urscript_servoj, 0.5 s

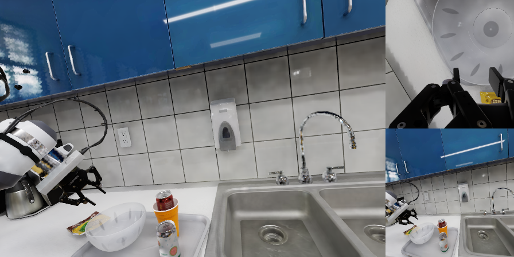R joints -6 -10 31 -148 -49 146 11, 469 130 171, 43 -36 -83, -64 52 -56, 44. Camera -64 -371 430, 97 23 -11, 21 -97 -15
servoj([-0.1053, -0.1746, 0.5327, -2.5856, -0.8575, 2.5442, 0.1930])
rq_move(127)

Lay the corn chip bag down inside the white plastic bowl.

servoj([-0.1062, -0.0364, 0.6543, -2.6003, -1.5448, 2.5842, 0.7050])
rq_move(128)
